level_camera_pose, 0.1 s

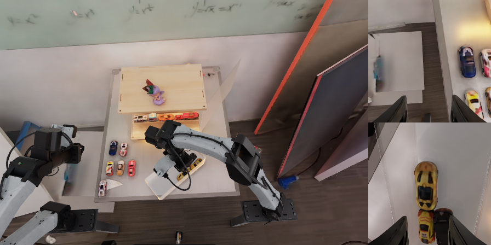R -5 872 269, 16 97 -17, -64 23 74, 38. L -402 794 315, 3 82 58, 100 0 -5, 40. Camera 956, 1 88 47, 100 -1 0
R499718317516597483436523574038 L399698329503582558600500495040

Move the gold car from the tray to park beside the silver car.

R500726316515597481437525573038 L399698329503581558600500495041
